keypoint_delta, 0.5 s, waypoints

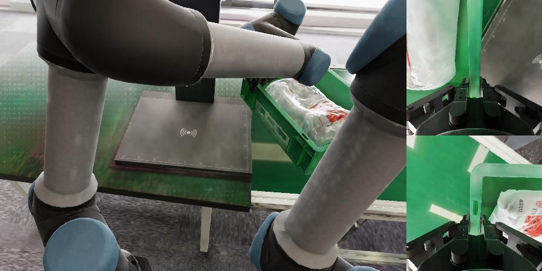R 531 525 617, -6 98 16, -92 1 -39, 15. L 188 526 710, -9 97 22, -92 0 -38, 16. Camera 702, 2 73 68, 100 -2 0

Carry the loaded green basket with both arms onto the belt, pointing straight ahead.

R539531509506500487531499518 L620531661541499520515499488
